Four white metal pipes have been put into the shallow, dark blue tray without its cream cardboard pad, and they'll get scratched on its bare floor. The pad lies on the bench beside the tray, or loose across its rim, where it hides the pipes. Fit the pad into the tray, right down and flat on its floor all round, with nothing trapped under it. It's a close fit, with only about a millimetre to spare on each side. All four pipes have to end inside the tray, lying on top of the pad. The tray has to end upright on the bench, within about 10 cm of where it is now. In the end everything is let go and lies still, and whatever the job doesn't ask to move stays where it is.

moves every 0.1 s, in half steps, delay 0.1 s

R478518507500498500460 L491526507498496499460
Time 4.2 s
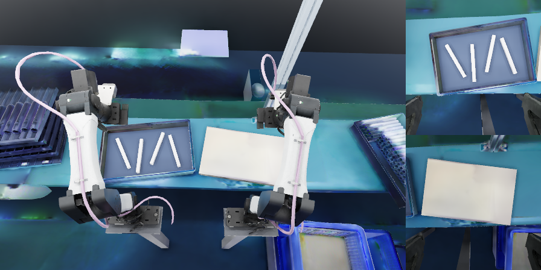C559 R564669360504589545600498495090 L425668364500588548600502498090

R457536514500496500460 L482552515498492499460
R440550519500494500474 L475572523498488499476
R439546522502496501495 L468570529502486501500
R443540528 L465560536508484501500
R444540531507502498500 L464558540508484501500
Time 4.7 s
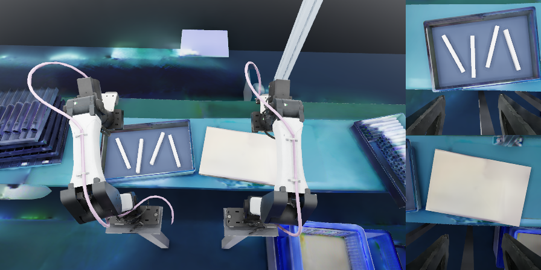C559 R552679363500591541600499502046 L422683366499591542600500502047

R444542531507502498500 L464562540508482501500
R444544531506502500500 L465564543506482500500
R443544533506502500500 L463570542506482500500
R443548534504502499500 L463568542506482500500
R441550534504500501500 L462568541506482502500
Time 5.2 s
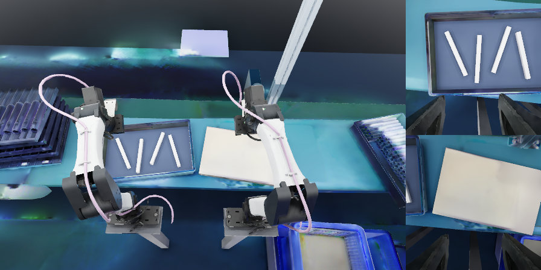C559 R541689366499591542600498506046 L417696370496591540599499511047

R441552534 L463568542506482502500
R441552534504500501500 L462568541506482502500
R439550533 L462570539506482502500
R438550535504500499500 L460570539506482502500
R437550532504500499500 L460570539506482502500
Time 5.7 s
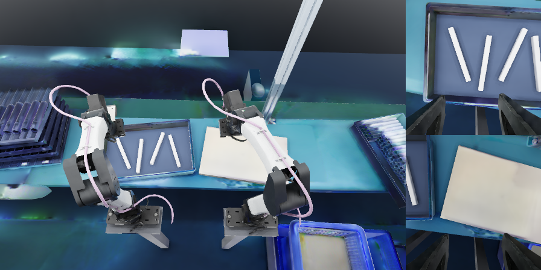C559 R527701371497592540599498510046 L411714375493592538598499521047

R437552532504500499500 L460570539506482502500
R438554531504500501500 L461570537506482502500
R438554531504500501500 L461570537506482502500
R438554531504498501500 L462572535504482501500
R436552530 L462574535504482501500
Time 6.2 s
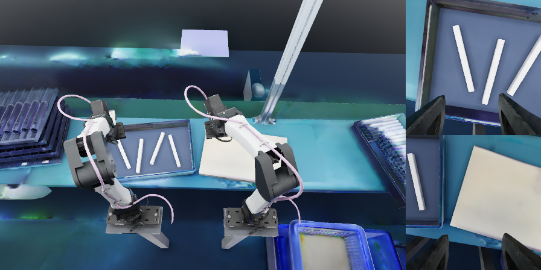C559 R515711375496592539599498514046 L406728380490593535596499529047

R436552530502498501500 L462574533504482501500
R435550532504498501500 L463574531504482501500
R434546535504498501500 L463574531504482501500
R428538540508498503500 L463574531504482501500
R425536541508496503500 L462574533504482501500
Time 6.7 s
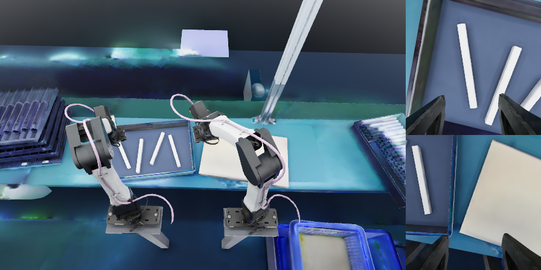C559 R502726379495593536598498518046 L401747384488594531593499538047

R426538539508496503500 L462570535506482502500
R429542538506496502500 L462568539508484503500
R429544538506498502500 L468568535509488505500
R428544535506498502500 L474570531509492505500
R428544535506496502500 L478566524507494505500
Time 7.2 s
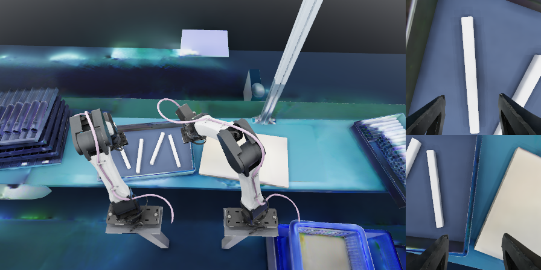C559 R489736384493593536597498523046 L398763386487595529590499544047

R428546533 L481560523507494505500
R429548532504496501500 L481542523509494505500
R430550530502496501500 L481530523509496503500
R430550528 L484514520508496503500
R430552528502496501500 L486506516508496503500
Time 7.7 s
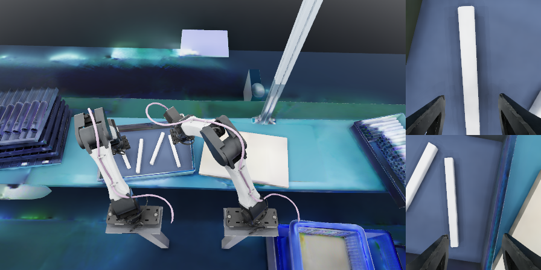C559 R475747389491593536596499527046 L397773387486594530589499545047

R438558524500496500500 L489502513506496502500
R444566520500494500500 L490504511
R459570513 L492506505
R471568509 L492506505
R477558504 L492504504
